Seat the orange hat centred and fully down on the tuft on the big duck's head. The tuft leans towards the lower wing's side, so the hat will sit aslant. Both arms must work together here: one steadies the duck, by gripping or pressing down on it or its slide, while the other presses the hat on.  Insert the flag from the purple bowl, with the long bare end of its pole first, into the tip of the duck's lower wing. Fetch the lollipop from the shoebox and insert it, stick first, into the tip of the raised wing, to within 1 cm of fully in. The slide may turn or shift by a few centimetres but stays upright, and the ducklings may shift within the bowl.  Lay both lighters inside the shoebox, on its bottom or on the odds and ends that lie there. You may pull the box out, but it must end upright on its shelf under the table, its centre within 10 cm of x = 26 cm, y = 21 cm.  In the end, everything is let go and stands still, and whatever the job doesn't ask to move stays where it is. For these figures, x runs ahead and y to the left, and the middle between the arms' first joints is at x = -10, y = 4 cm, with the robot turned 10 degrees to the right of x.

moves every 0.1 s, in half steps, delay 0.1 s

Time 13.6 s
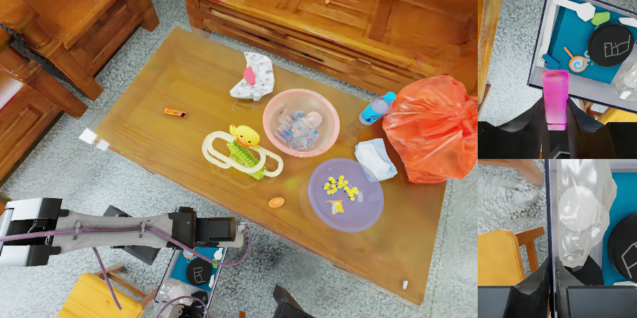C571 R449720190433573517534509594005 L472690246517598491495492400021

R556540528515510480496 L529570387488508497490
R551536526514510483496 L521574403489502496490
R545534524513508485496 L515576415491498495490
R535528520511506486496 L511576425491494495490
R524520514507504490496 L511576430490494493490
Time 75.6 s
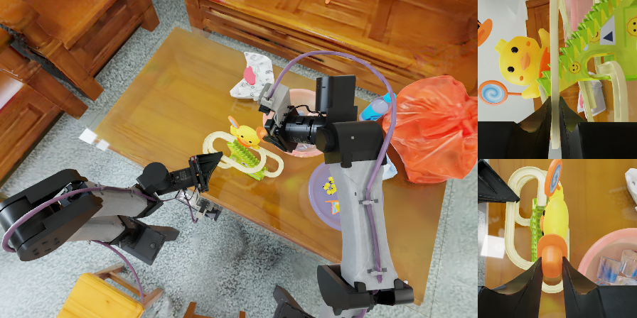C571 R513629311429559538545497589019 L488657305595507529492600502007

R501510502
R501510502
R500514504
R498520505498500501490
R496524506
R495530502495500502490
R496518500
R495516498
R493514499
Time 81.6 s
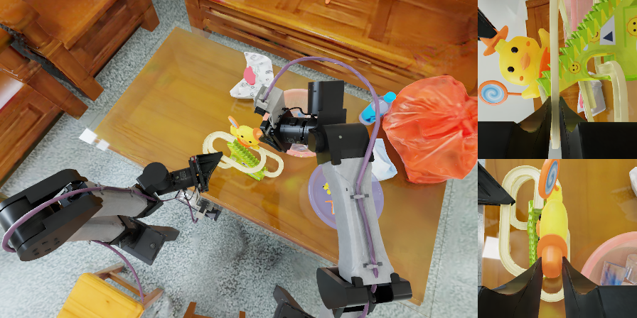C571 R511635313428559538546498589019 L488657305595507529492600502007

R495508502
R496508502
R500508500
R501506502
R501506502
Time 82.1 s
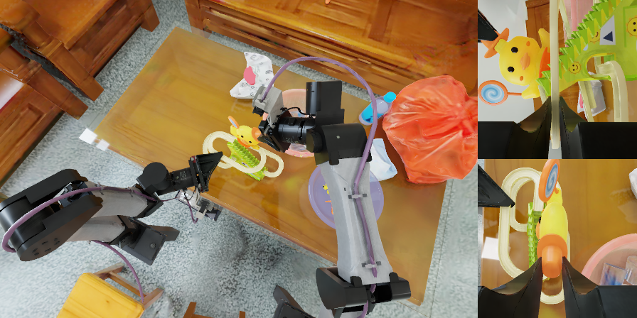C571 R510635314428558538546498589019 L488657305595507529492600502007

R501504502
R501504502
R501504502
R500504500
R500504500
R500504500
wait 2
R499504503
R497506503
R493510505
R491514504
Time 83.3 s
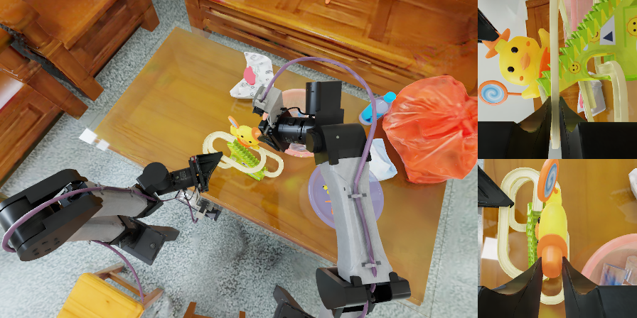C571 R510635314428558539546498589019 L488657305595507529492600502007

R491516504
R491514504
R496510502
R496508502
R498508501
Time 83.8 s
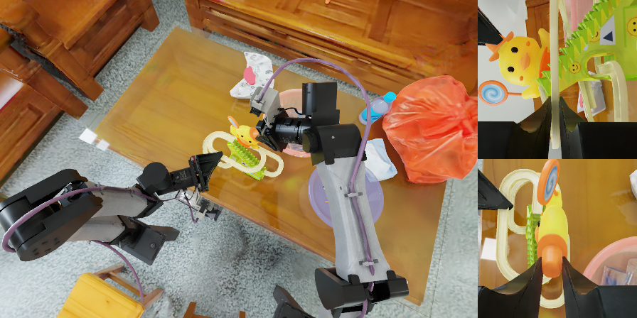C571 R509636314428558539546497589019 L488657305595507530492600502007

R498508501
R498508501
R498508501
R498508501
R498506501
R500506500
R500506500
R498506501
R500506500
R500506500
R500506500
R500506500
R500506500
R500504500
R500504500
R500506500
R500504500
R500504500
R500504500
R500504500498500501520
R500504500498500501520
R498504501498500501517
hold
R500494500
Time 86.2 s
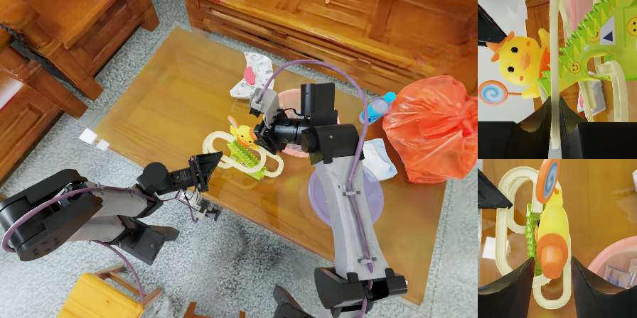C571 R509638314429559538546498589038 L488657305595507530492600502007

R500492500
R501492502
R509482496
R518470492
R536462487497510499518
R547458482493520499517
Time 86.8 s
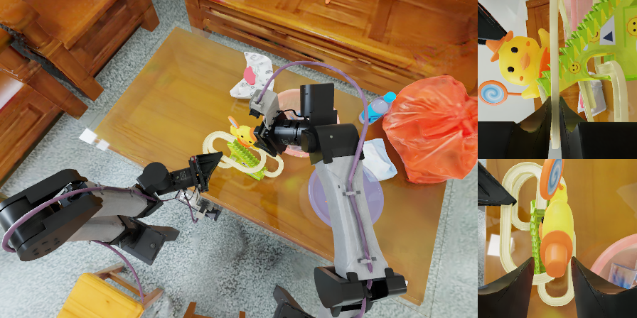C571 R509639312429561536546502589042 L488657305595507529492600502007

R568470476483542496509 L500500500497498499537
R589474469474564492500 L500500500497498499537
R604478459469580490500 L499494503499498498526
R610482456467588489500 L498490505
R613490454467592490500 L492488501
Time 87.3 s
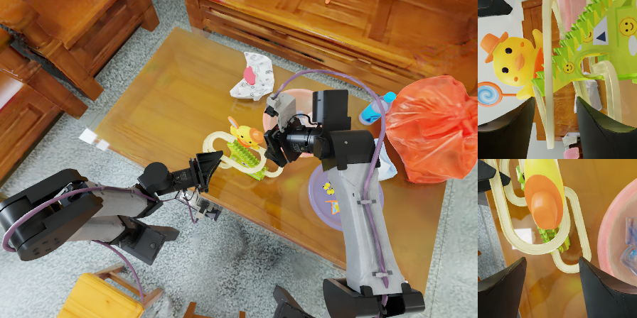C571 R519641307440570539565515574055 L487658305595509529490599501043

R615500454467596490500 L484486498
R616506451469598490500 L475486493
R616506451472600491500 L472486495
R616506451476602491500 L471486493497500499500
R615508449478602490500 L473488492493502503500
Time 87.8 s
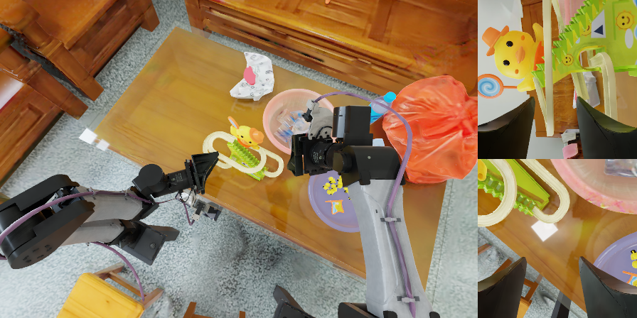C571 R540648297472586543596523516055 L484659304595511531489599499043

R612508451480602489500 L476480491487504506500
R610510452482602488500 L481476491484504507500
R608512448484604488500 L483466492481504506500
R607512446485604487500 L484466498479502507500
R606510447488604483500 L480466500474500511500
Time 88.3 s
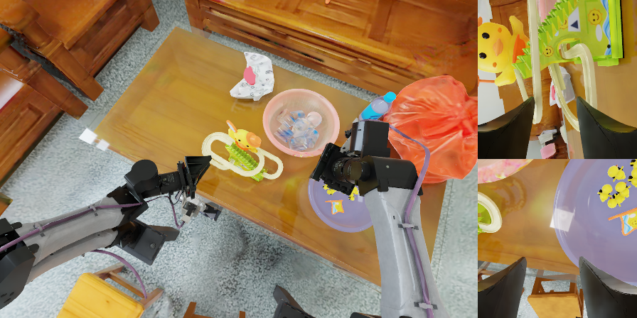C571 R559657287500595532587516454055 L478661301592527527477596483044

R604510448490604483500 L480466500471500513500
R602512449493606479500 L478464499471500513500
R599514448496606476500 L478464501471500513500
R594532450498600475500 L486460502479502507500
R588548452498594475500 L499448507491504500500
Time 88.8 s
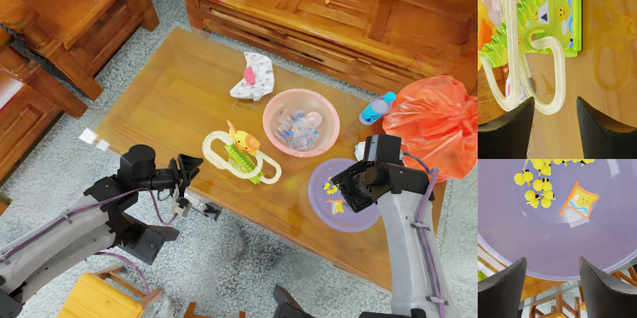C571 R575665277522597512543502410055 L470663299585550518461581456044

R571566467501570478500 L507456506500506496500
R554580478503546481500 L510464507506508493500
R536576482498526486500 L510466507508506492500
R526566480495516489500 L510468507508506494500
R523536483496510491500 L510468507508506494500
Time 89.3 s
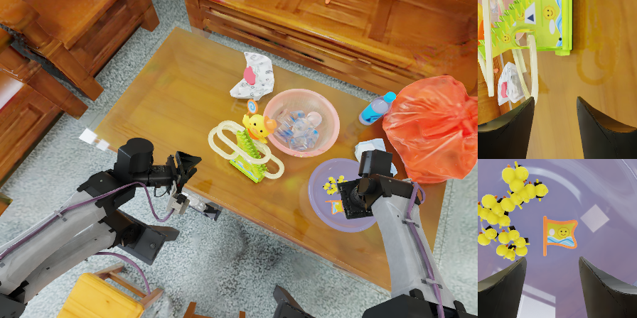C571 R583680274532595504511500401055 L470660299584552516460578452044

R524514485496508491500 L507474506507504495500
R524502490499506492500 L505486502
R524500490499504492500 L502494499
R522500490499504492500
R521500488497504493500
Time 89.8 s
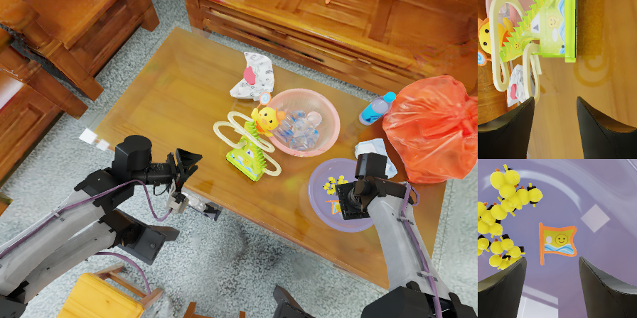C571 R583683273533595502509500400055 L471657300585550515461581455044

R520500491497504493500
R515498494499502494500
R507500497
hold
R501496502
